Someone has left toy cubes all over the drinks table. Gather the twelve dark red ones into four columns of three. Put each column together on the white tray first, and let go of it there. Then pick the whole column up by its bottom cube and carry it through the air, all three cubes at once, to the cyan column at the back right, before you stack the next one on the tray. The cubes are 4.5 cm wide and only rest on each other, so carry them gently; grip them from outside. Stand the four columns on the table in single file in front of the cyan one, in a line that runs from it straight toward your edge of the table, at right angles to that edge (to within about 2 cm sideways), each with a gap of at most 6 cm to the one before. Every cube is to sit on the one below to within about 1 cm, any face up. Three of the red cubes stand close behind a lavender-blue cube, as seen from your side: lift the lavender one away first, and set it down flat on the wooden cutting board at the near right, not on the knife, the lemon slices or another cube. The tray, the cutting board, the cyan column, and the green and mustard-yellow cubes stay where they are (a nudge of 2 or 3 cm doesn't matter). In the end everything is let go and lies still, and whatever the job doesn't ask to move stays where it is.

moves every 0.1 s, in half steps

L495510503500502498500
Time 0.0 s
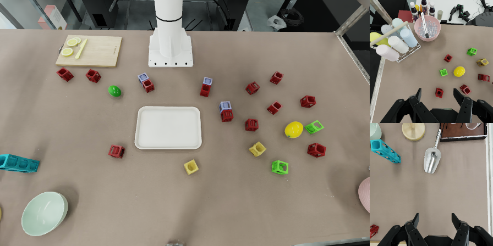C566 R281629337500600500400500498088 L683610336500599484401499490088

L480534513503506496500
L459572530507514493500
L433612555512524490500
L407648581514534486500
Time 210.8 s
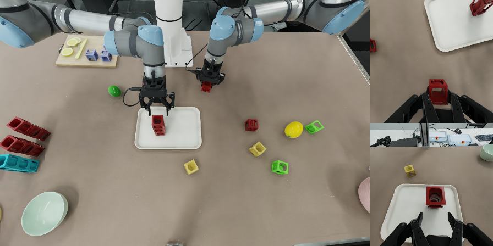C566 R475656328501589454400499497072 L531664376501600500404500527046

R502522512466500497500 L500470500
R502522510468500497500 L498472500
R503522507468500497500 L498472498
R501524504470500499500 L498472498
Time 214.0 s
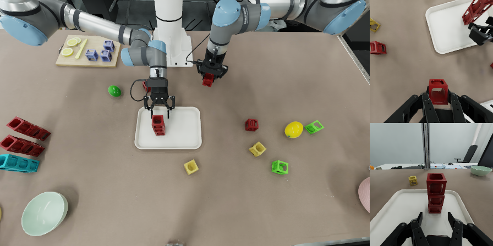C566 R475667328503557418400500496072 L531652376500600500404500527045

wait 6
R499508492
R498514484
R498520475
R497522465
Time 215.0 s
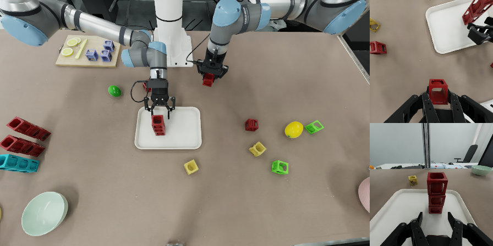C566 R475669327503557418400500496072 L531652376500600500404500527045

R497524463
R498526461
R500526460
R500526460
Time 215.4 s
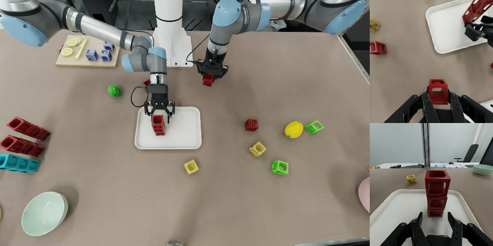C566 R475672323503557418400500496072 L531652376500600500404500527045

R501522464500498500488
R501520466500498500488
R499512478500498500488
R500506486
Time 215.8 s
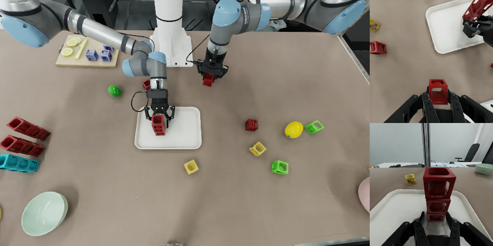C566 R475674320504558418400500495061 L531652376500600500404500527045

R499502492500500500460
R499500496500500500460
R499498496500500500460
R498498498500500500460
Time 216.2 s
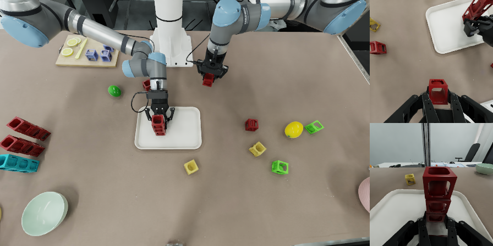C566 R476675319504558418400500495046 L531652376500600500404500527045

R498498498500500500460
R498498498500500500460
R498498498500500500460
R498498498500500500460
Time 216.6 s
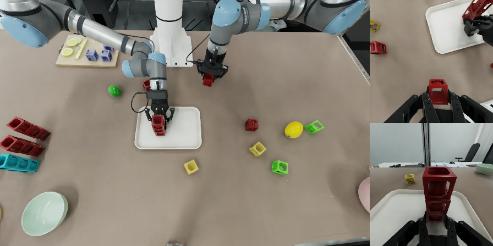C566 R475675319504558418400500495045 L531652376500600500404500527045

hold
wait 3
R500490500
R500480500
R502468500
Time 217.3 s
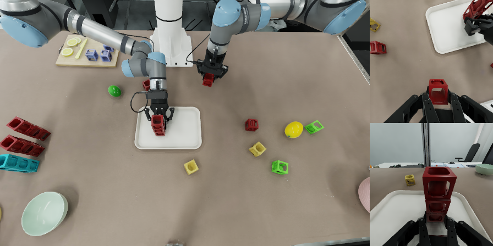C566 R475673319504558418400500495045 L531652376500600500404500527045

R500462500
R500458500
R500456500
R500456500
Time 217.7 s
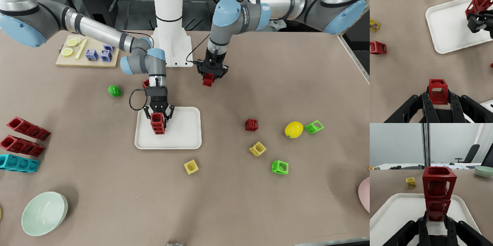C566 R475669319504558418400500495045 L531652376500600500404500527045

R500454500
R496456501
R492456501
R488458502
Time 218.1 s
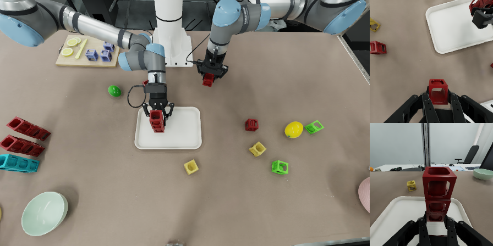C566 R475663319504558418400500495045 L531652376500600500404500527045

R484458502
R481458503
R479460503
R479460503
